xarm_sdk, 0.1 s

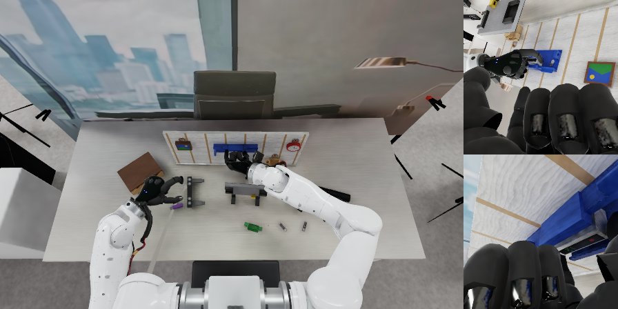R 565 -15 198, 92 -4 -40, -6 -100 -2, 54, tips -34 -112 199, -22 -181 200, -19 -118 105, -9 -115 98, 5 -116 88. L 368 192 279, 3 -86 -52, 99 -5 14, 41, tips -27 129 203, -19 174 196, -13 122 113, 1 121 103, 13 122 90. Camera 22 -5 1233, 45 1 -89, -2 -100 -2
right.set_servo_cartesian([565.1, -14.7, 197.7, -177.1, -66.6, -5.9])
right.set_gripper_position(470)
right.move_thumb(-34.0, -112.1, 198.6)
right.move_index(-21.6, -181.3, 200.5)
right.move_middle(-19.1, -117.5, 104.5)
right.move_ring(-8.5, -115.4, 98.3)
right.move_little(4.7, -116.2, 88.0)
left.set_servo_cartesian([367.7, 192.5, 278.8, 164.7, 57.7, 74.3])
left.set_gripper_position(375)
left.move_thumb(-27.2, 128.9, 202.9)
left.move_index(-18.6, 173.9, 195.9)
left.move_middle(-13.0, 121.8, 113.2)
left.move_ring(1.3, 121.0, 102.8)
left.move_little(13.3, 122.0, 90.5)

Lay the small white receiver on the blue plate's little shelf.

right.set_servo_cartesian([566.1, -14.7, 191.1, -177.5, -66.6, -5.4])
right.set_gripper_position(99)
right.move_thumb(-34.3, -112.2, 198.6)
right.move_index(-21.8, -181.4, 200.5)
left.set_gripper_position(397)
left.move_thumb(-27.0, 128.9, 202.9)
left.move_ring(1.2, 121.0, 102.6)
left.move_little(13.2, 122.0, 90.4)
